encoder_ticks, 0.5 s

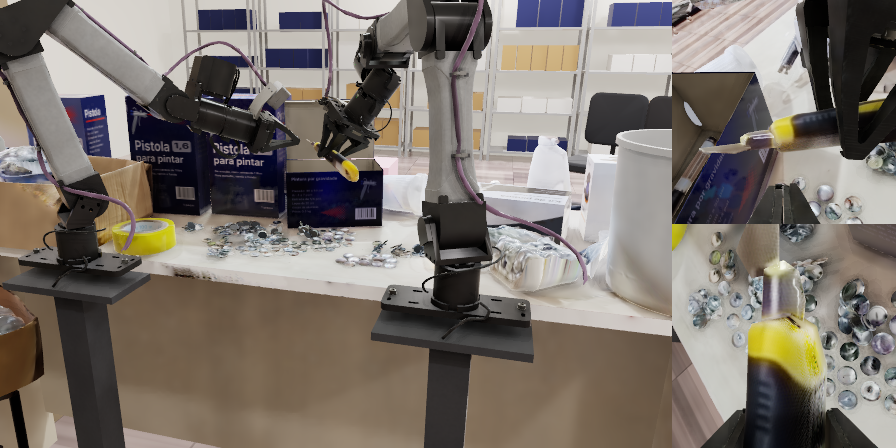R joints 30 101 83 -50 -31 -12, 305 -36 190, 1 60 -80, 74 -55 -40, 27. L joints -39 74 34 22 10 15, 293 34 216, 61 -72 -32, -79 -58 -20, 0. Camera -741 -349 392, 92 26 -30, 27 -96 0
2389,3197,2988,1474,1698,1915,27,1605,2892,2431,2294,2160,2223,0

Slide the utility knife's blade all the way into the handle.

2389,3199,2993,1475,1694,1915,16,1637,2902,2446,2286,2193,2234,0
